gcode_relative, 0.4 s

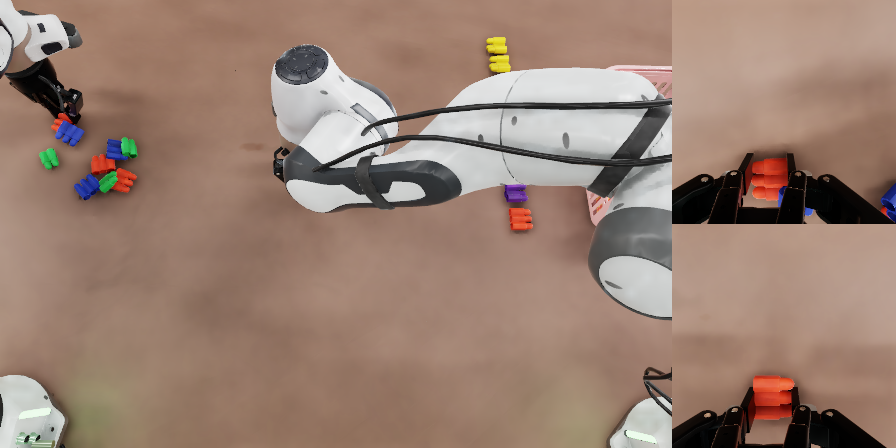R 429 54 15, 0 0 -100, 7 -100 0, 36. L 577 561 15, 0 0 -100, -29 -96 0, 36. Camera -2 0 892, 38 1 -93, 3 -100 0

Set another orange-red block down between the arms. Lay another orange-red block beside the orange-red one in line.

T1 G91 G1 X0.4 Y0.1 Z27.3 A0.0 B0.0 C0.0 S0.1
T2 G91 G1 X15.9 Y12.1 Z17.7 A0.0 B0.0 C0.0 S0.0
